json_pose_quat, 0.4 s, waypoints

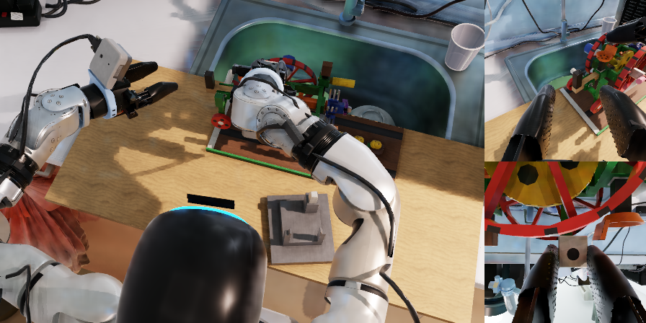R 448 -7 182, 85 -4 -53, 3 100 -2, 24. L 390 160 194, 70 -65 -28, -67 -74 5, 42. Camera -90 -50 860, 47 8 -88, 16 -99 0
{"right": {"position": [0.448, -0.007, 0.182], "rotation": [0.483, 0.007, 0.875, -0.018], "gripper": 0.024}, "left": {"position": [0.390, 0.160, 0.194], "rotation": [0.235, 0.751, -0.272, 0.554], "gripper": 0.042}}

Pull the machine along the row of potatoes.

{"right": {"position": [0.437, -0.136, 0.195], "rotation": [0.492, 0.050, 0.869, -0.031], "gripper": 0.000}}
